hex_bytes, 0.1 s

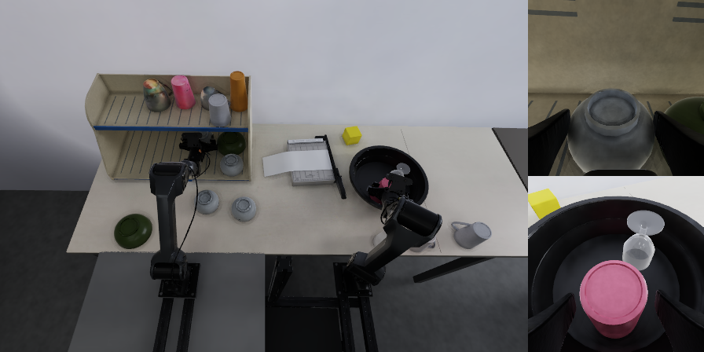R 506 926 506, 28 62 73, 93 0 -36, 87. L -260 948 773, 2 31 95, 100 1 -2, 90. Camera 1017, 2 86 52, 100 -2 0

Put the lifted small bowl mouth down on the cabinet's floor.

7F68008268008008001FE7BA8267587DA7E881A31D
